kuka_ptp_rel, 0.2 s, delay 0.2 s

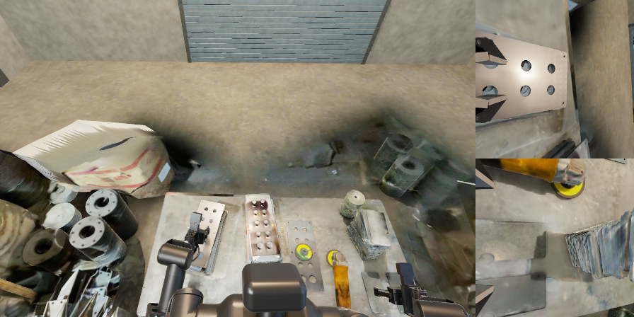R joints 71 -41 -64 -127 -58 57 15, 183 -546 115, 42 0 -91, 0 -100 0, 106. L joints 4 23 6 -130 29 74 3, 447 269 94, 70 -13 -70, -18 -98 0, 39. Camera -83 76 1264, 65 2 -76, 2 -100 0

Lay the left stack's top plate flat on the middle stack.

R: GRIP(106.6)
L: PTP_REL {A1 -0.07, A2 0.55, A3 -0.05, A4 0.09, A5 1.58, A6 -0.20, A7 1.15}
L: GRIP(38.1)
